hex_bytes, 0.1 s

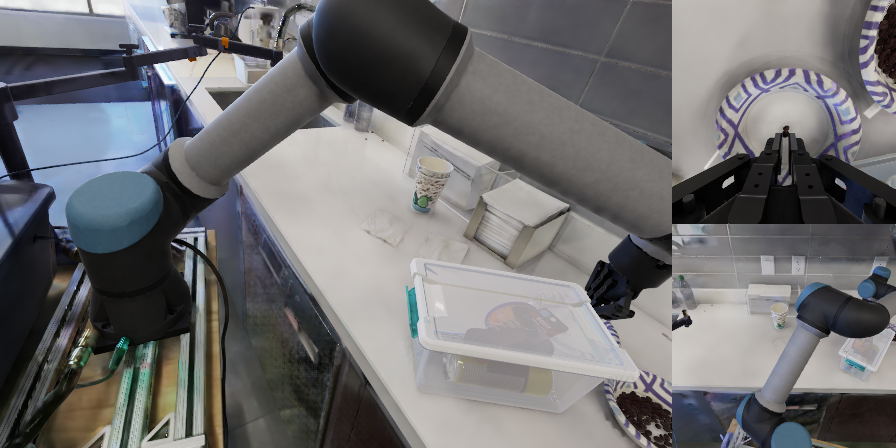R 488 419 411, -13 99 5, -38 0 -93, 6. Camera 478, 7 57 82, 99 -12 0

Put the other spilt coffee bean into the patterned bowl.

7FD8007FC800800800FF4
